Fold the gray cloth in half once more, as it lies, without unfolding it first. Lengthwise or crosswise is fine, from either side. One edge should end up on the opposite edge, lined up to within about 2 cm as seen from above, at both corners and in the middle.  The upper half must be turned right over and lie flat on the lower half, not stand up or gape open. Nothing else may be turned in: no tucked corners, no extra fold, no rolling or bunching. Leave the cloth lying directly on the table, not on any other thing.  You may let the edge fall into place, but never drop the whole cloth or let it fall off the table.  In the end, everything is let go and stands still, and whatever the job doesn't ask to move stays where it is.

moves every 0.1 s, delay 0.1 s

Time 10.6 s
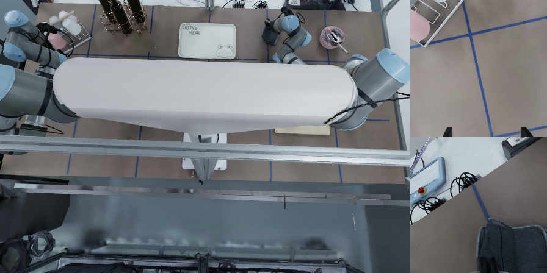C577 R603838514482580557581544462009 L303791421498600498597502477088

R519492493509500522491
R521494492507500517491
R523496491505500513491
R519497493504500509491
R519501493502500505491
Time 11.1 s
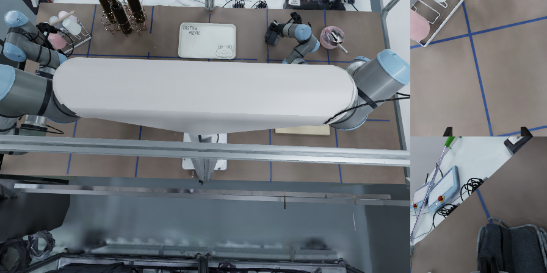C577 R608836512466569564570564468009 L303791421498600498597502477088

R518504494501500503491
R515505495
R515507495
R515507495
R514507495
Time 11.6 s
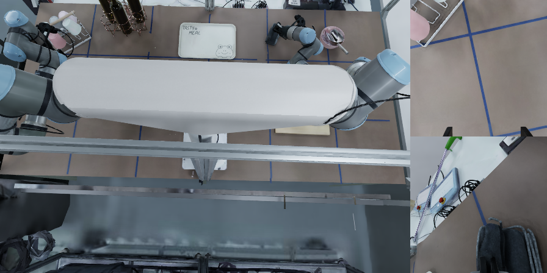C577 R612837510464567565568567469009 L303791421498600498597502477088

R514507495
R514506496
R513506496
R512505496
R512504496
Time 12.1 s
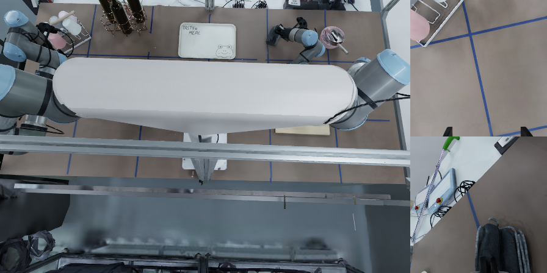C577 R616840508464567565568567469009 L303791421498600498597502477088

R511504497
R510504497
R509504497
R509504497
R508503498
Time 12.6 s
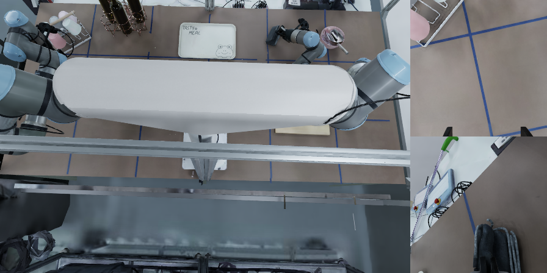C577 R619841507464567565568567469009 L303791421498600498597502477088

R507503498
R506502498
R505502499
R505502499
R505502499
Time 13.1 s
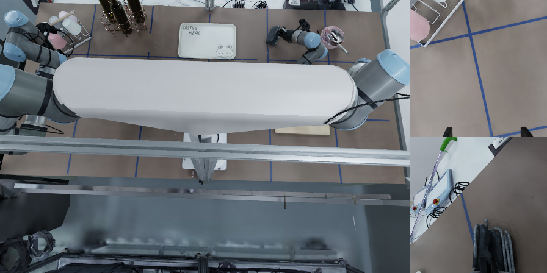C577 R620842506464567565568567469009 L303791421498600498597502477088

R505502499
R504502499
R504502499
R504502499
R504502499
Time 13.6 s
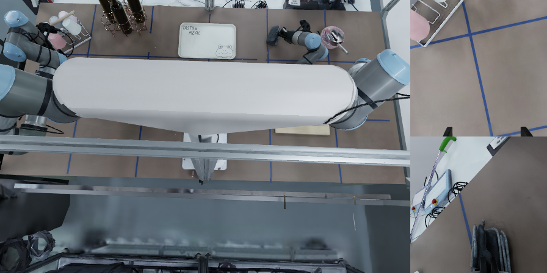C577 R621843506464567565568567469009 L303791421498600498597502477088

R503502499
R503502499
R503502499
R502502500
hold
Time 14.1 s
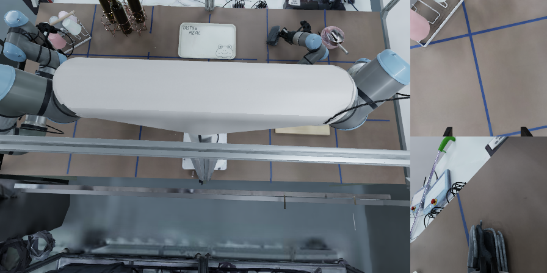C577 R622843505464567565568567468009 L303791421498600498597502477088

hold
hold
hold
hold
R502500499500500500514
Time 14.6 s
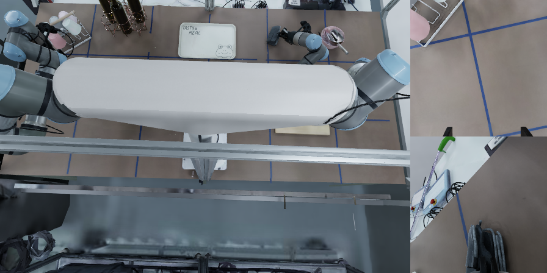C577 R623844505464567565568567468009 L303791421498600498597502477088

R505502497500500500511
R511501495499500497515
R516500493498500494515
R518499492497500493506
R516492493496500491506
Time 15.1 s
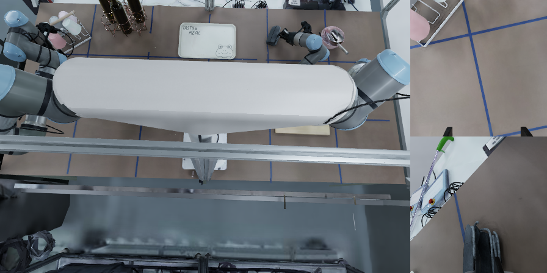C577 R624844504465568564569565468022 L303791421498600498597502477088

R514487492496500489500
R511486493496500490500
R506484491493499490512
R501483488489497490510
R499486490490497492510
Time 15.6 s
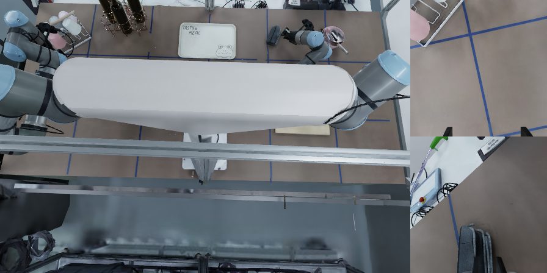C577 R628841502473575560576555465026 L303791421498600498597502477088

R497485488487496492519
R496485487486496492511
R497487489488497493510
R496486487487496493519
R496485486486496492511
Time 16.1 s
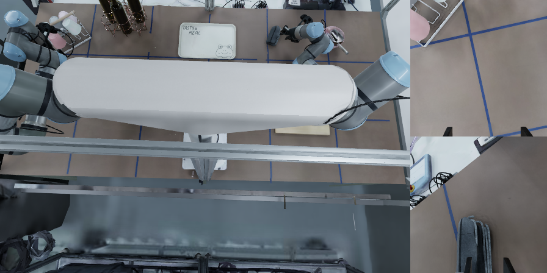C577 R626838499476584549581545462045 L303791421498600498597502477088

R497487488488497494509
R496485487487496493519
R496484487486496492511
R496486489488496493510
R495484488486496493519
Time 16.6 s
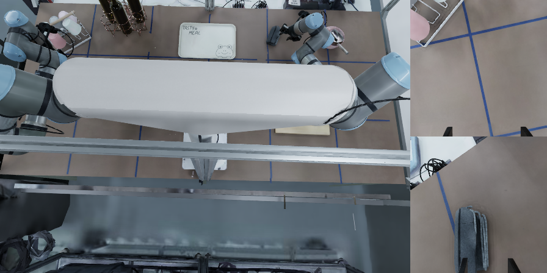C577 R625834495481591536585533459060 L303791421498600498597502477088

R494483487485496492511
R495486489488497493510
R496489492491497495509
R498492495495498497500
R499495498497499499500
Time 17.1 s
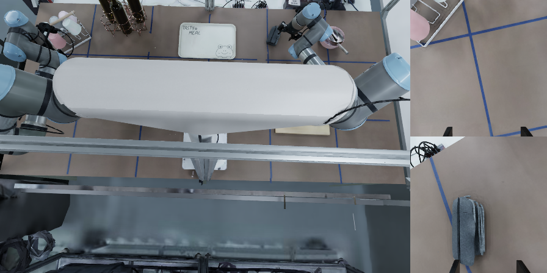C577 R624831492487596523588522459075 L303791421498600498597502477088

R499496499
R500497500
R500497500
R500498501
hold
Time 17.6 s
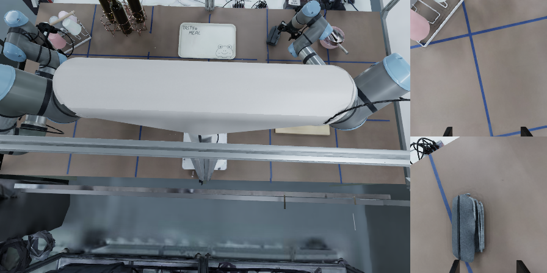C577 R623830491487597521589520459075 L303791421498600498597502477088

hold
hold
hold
hold
hold
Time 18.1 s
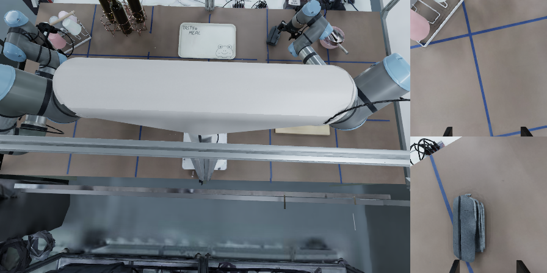C577 R623829491487597521589521459075 L303791421498600498597502477088

hold
hold
hold
hold
hold
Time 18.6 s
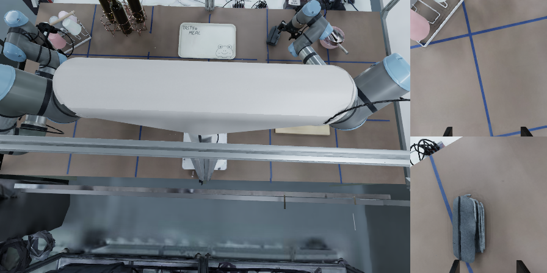C577 R623829491487597521589521459075 L303791421498600498597502477088

hold
hold
hold
hold
hold
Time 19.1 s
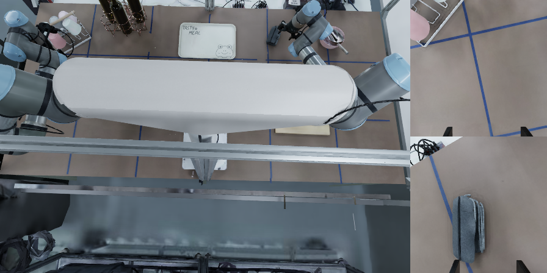C577 R623829491487597521589521459075 L303791421498600498597502477088

done
